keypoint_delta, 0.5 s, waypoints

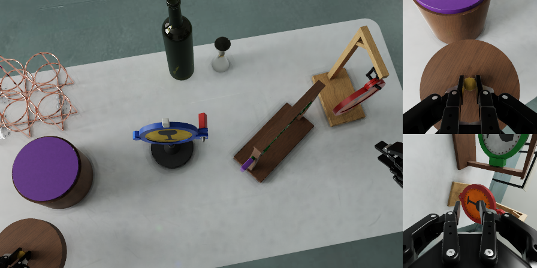R 388 823 213, -34 64 68, -41 -76 51, 35. L -390 905 3, 22 79 58, 94 -1 -34, 20. Camera 1011, 0 96 30, 100 0 0

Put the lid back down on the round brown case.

R500500500502503498498497502 L505416543480502505518501492
